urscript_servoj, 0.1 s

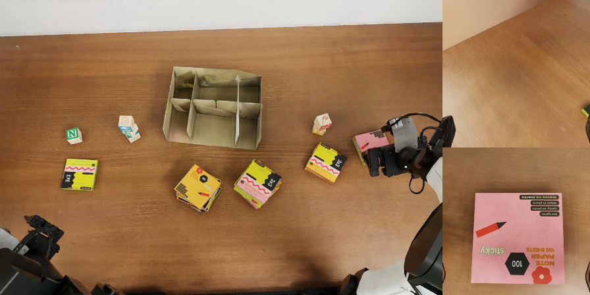R joints -33 97 51 -20 -24 -39, 341 -385 53, 52 12 -84, 21 -98 -1, 100. L joints 52 21 23 -32 0 0, 135 429 175, 52 70 -50, 80 -60 0, 100. Camera 32 33 899, 37 -2 -93, -3 -100 1
servoj([-0.5846, 1.6881, 0.8982, -0.3462, -0.4161, -0.6842]) # right
rq_move(1) # right
servoj([0.9115, 0.3622, 0.4033, -0.5568, -0.0085, -0.0004]) # left
rq_move(0) # left

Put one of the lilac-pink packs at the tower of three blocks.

servoj([-0.5933, 1.6882, 0.9075, -0.3452, -0.4341, -0.6914]) # right
